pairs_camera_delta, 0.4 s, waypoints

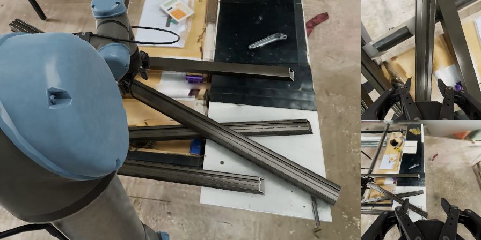R 362 -99 374, 11 -7 99, 99 7 -11, 88. L -143 -113 848, 7 46 88, 55 -76 36, 74. Camera 809, -6 -46 -89

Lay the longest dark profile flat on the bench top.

L: position x=+1 y=+9 z=+15 grip=-9
